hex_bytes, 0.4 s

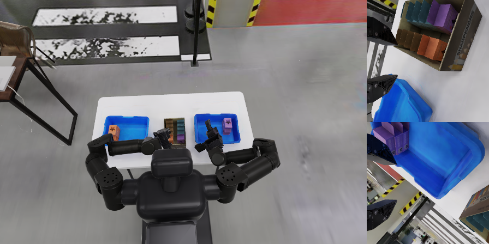R 201 1225 627, 5 53 85, -63 -64 44, 69. L -133 1230 571, -15 81 57, -92 10 -37, 57. Camera 1397, 1 89 47, 100 -1 0

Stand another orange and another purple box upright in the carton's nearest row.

78E7548097CD7F7B05556751A2F8568607BD43D53C
